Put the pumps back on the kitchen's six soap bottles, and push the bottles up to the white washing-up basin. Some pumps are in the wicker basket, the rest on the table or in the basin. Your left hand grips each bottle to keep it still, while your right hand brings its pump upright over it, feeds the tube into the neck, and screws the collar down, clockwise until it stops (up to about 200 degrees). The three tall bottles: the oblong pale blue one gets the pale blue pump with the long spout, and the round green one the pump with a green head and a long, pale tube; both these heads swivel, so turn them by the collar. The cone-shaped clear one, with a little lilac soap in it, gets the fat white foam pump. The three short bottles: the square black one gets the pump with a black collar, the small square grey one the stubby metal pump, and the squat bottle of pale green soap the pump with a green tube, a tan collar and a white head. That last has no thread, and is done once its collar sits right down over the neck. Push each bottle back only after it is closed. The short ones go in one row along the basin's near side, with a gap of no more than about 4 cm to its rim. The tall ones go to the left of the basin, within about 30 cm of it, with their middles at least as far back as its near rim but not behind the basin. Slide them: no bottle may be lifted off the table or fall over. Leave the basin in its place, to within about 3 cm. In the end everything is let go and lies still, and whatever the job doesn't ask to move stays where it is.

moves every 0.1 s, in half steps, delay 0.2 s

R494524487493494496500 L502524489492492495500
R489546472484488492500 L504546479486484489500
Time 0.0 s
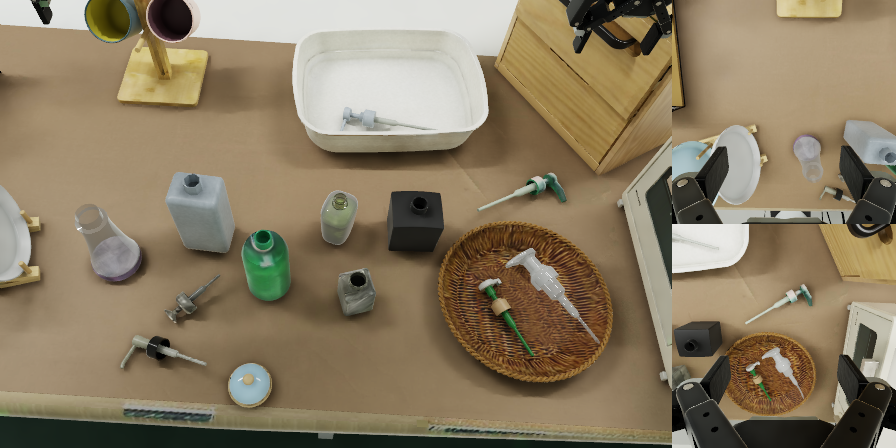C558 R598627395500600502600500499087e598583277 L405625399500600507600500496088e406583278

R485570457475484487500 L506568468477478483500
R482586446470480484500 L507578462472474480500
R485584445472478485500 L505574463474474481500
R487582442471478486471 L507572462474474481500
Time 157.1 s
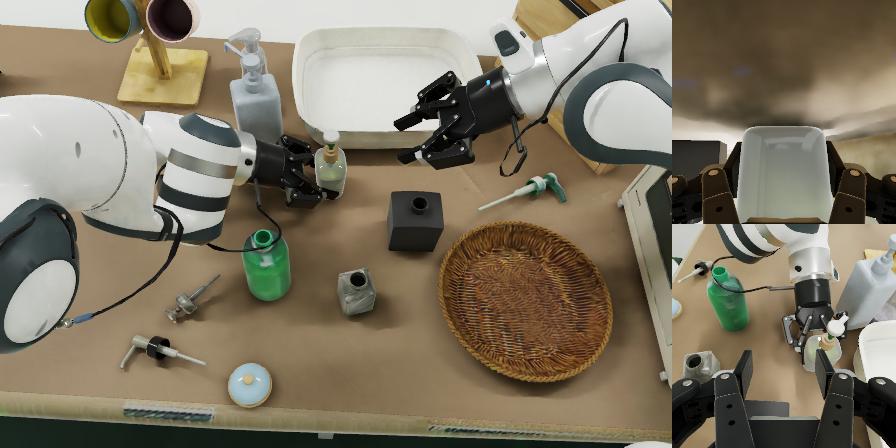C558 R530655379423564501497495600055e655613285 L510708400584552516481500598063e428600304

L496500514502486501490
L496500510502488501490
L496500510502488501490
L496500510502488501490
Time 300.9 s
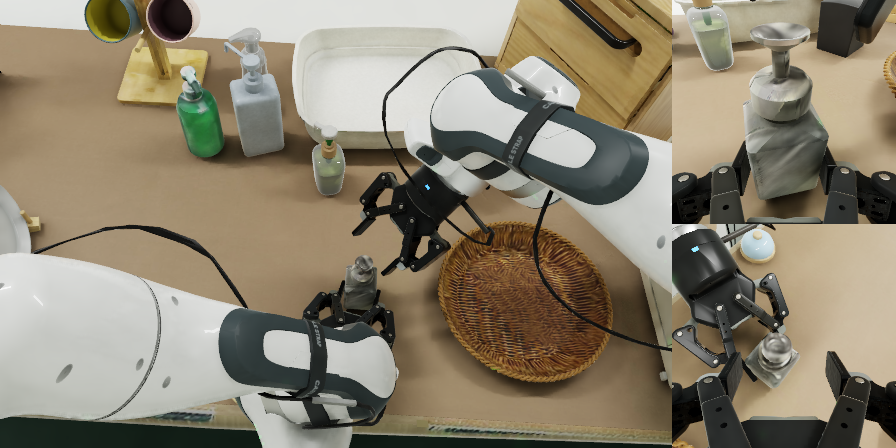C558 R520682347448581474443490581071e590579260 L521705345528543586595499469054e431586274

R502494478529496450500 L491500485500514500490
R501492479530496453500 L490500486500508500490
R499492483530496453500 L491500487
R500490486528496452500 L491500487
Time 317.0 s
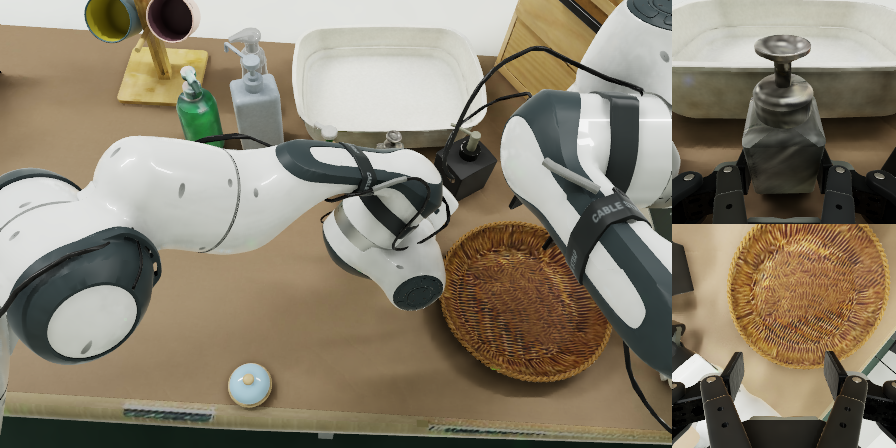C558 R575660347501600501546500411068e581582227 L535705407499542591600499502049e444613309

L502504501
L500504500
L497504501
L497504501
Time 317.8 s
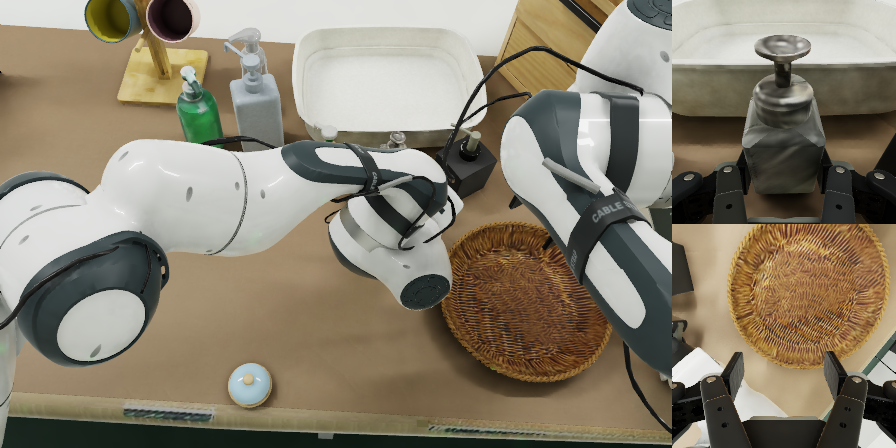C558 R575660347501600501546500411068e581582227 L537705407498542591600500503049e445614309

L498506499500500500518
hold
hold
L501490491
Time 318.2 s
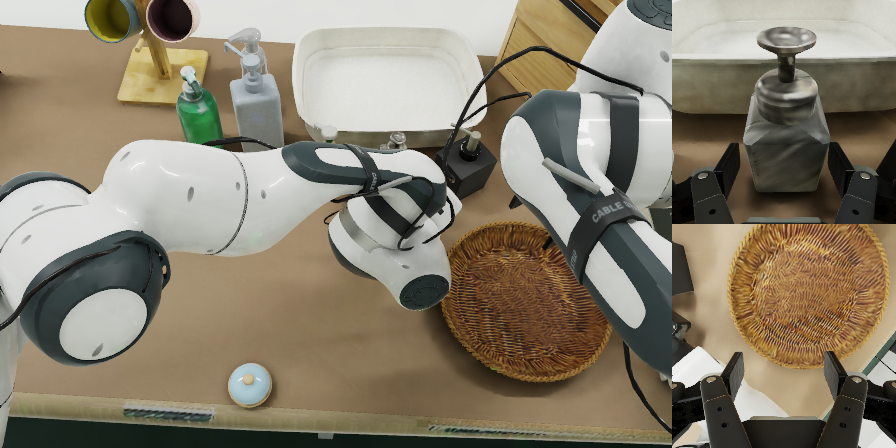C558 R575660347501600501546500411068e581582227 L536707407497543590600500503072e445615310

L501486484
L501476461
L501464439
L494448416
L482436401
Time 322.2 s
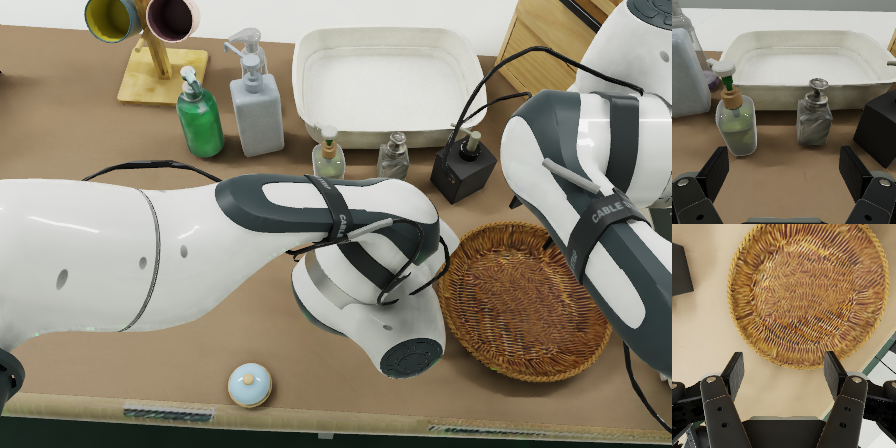C558 R575660347501600501546500411068e581582227 L526680376497543590600500503087e432589283

hold
hold
hold
hold
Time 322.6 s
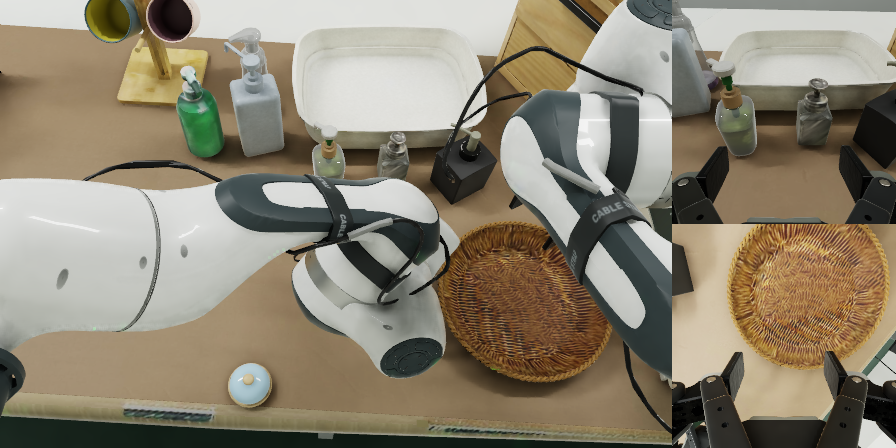C558 R575660347501600501546500411068e581582227 L526680376497543590600500503087e432589283

hold
hold
hold
hold
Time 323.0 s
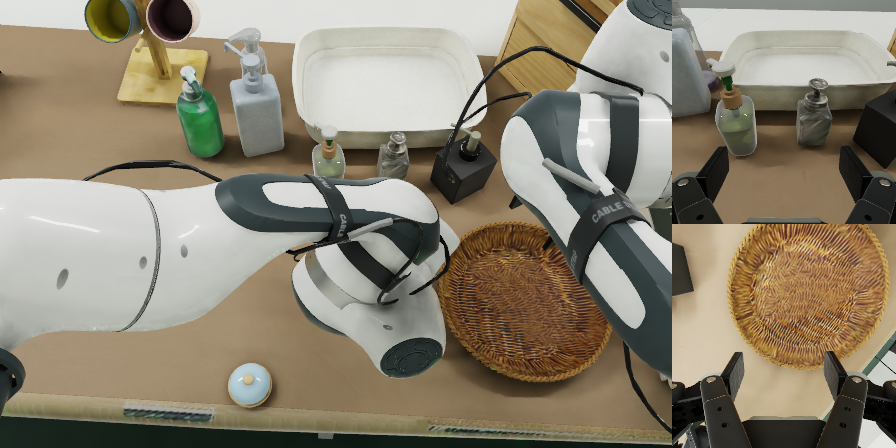C558 R575660347501600501546500411068e581582227 L526680376497543590600500503087e432589283

hold
hold
hold
hold
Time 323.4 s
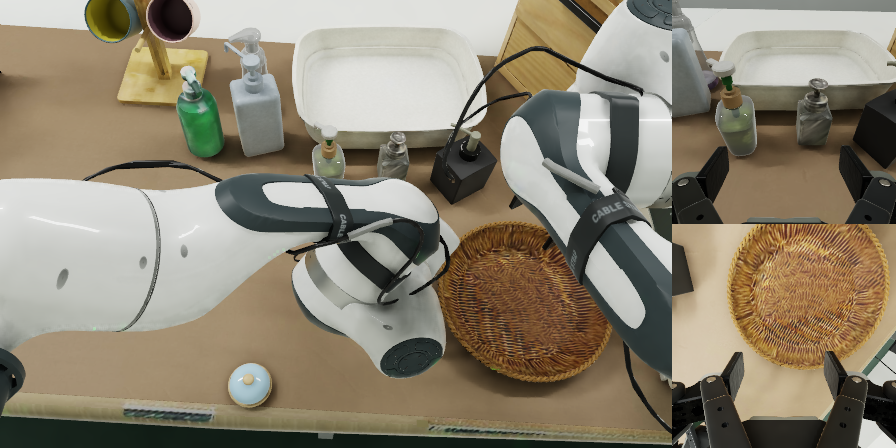C558 R575660347501600501546500411068e581582227 L526680376497543590600500503087e432589283

done
